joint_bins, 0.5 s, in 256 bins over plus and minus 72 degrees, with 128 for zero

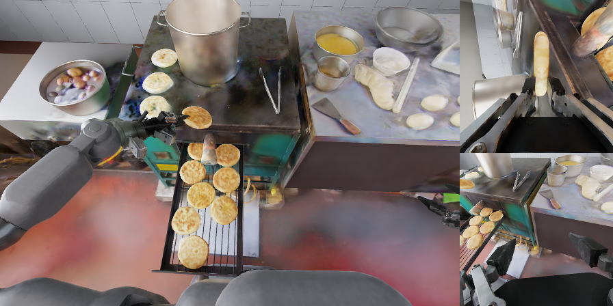R joints 8 -54 -33 120 86 -28 -49, 303 -443 418, 73 32 -60, 40 -92 0, 88. L joints 122 16 -84 -101 1 -26 15, 586 234 315, 62 -64 -46, -31 34 -89, 17. Camera 107 63 948, 48 2 -88, 4 -100 0

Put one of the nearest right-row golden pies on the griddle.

128 128 128 128 128 128 128 255 134 140 128 142 124 132 121 27
